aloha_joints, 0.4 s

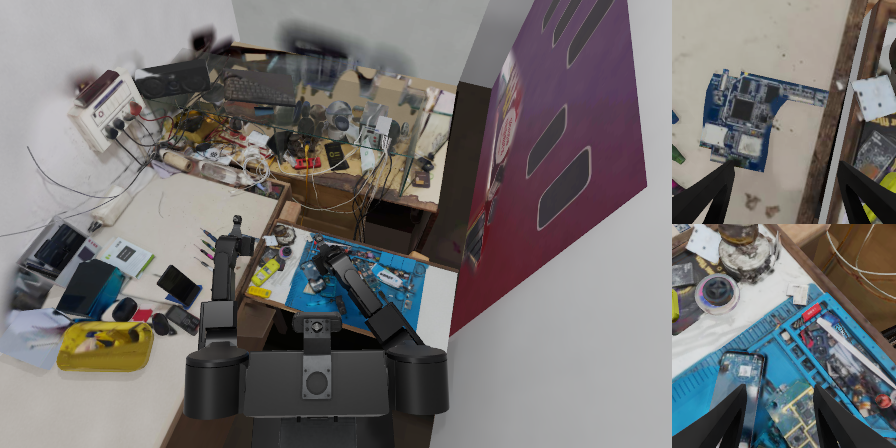R joints -20 7 37 -84 -17 -1 57, 469 -1 85, 53 36 -77, 56 -83 0, 46. L joints 22 -15 0 73 14 -9 -70, 522 296 69, 43 -3 -90, -9 -100 -1, 73. Camera -86 -17 1314, 49 -3 -87, -2 -100 2
[0.385, -0.254, -0.001, 1.277, 0.239, -0.156, -1.224, 0.73, -0.353, 0.115, 0.648, -1.471, -0.297, -0.020, 0.994, 0.46]

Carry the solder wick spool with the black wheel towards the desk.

[0.435, -0.164, -0.152, 1.261, 0.242, -0.284, -1.268, 0.73, -0.182, 0.244, 0.530, -1.722, -0.278, -0.146, 1.019, 0.46]
